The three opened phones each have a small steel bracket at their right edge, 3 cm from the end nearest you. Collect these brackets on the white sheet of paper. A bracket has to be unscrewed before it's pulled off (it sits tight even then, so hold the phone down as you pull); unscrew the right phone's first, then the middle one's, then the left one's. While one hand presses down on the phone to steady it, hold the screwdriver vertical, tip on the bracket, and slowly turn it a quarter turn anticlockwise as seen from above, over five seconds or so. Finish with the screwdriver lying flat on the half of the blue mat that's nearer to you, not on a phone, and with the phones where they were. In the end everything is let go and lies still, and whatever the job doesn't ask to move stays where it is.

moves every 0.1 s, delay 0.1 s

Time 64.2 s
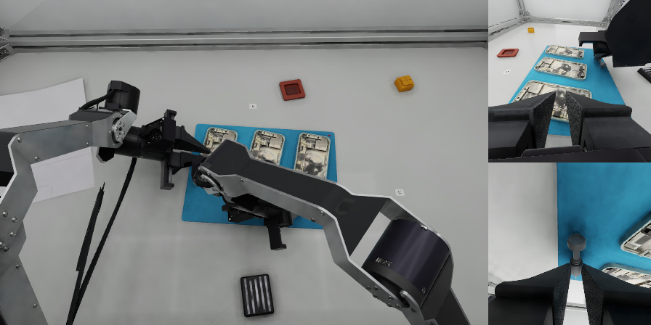C565 R526656292557582504489503599016 L481649320585552507507504400018

R493496510505499503490
R494496510505499503490
R494496510505499503490
R494495509505499503490
R495496507504500503490
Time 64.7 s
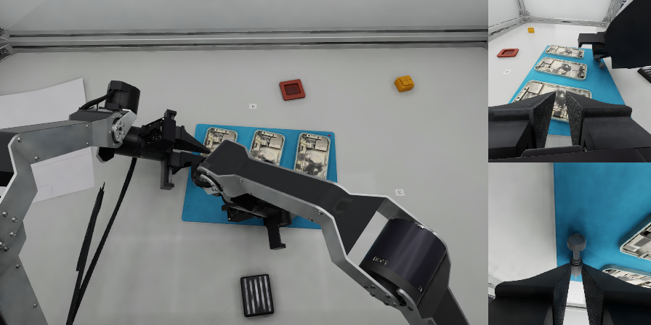C565 R525656293556583505489501599016 L481649320585552507507504400018

R497498505
R498498503
R499499502
R499499501
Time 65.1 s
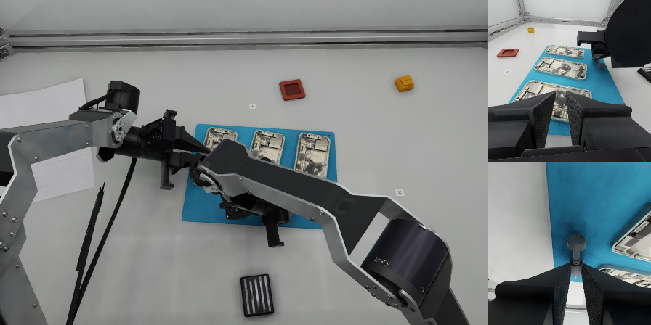C565 R524655294555583507488499599016 L481649320585552507507504400018

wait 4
R500503500499500499490
R500506500
R501506499
R502505498
